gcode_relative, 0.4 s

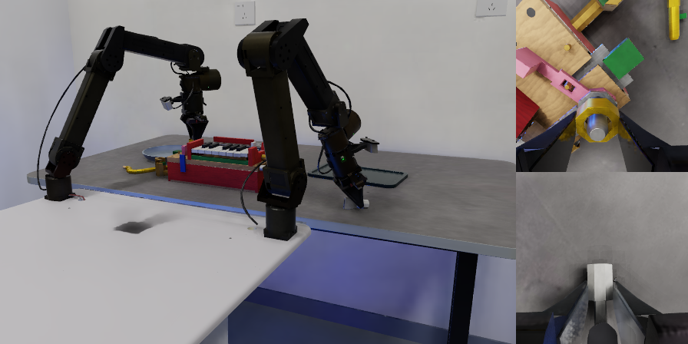R 229 -410 16, 22 -34 -91, -86 -50 -2, 20. L 360 118 106, 1 0 -100, 66 75 1, 34. Camera -817 -631 371, 88 40 -26, 41 -91 -1

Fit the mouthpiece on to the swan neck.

T1 G91 G1 X0.0 Y0.0 Z0.0 A0.0 B0.2 C0.0 S17.0
T2 G91 G1 X-0.2 Y0.0 Z1.8 A0.4 B0.2 C-30.8 S29.9
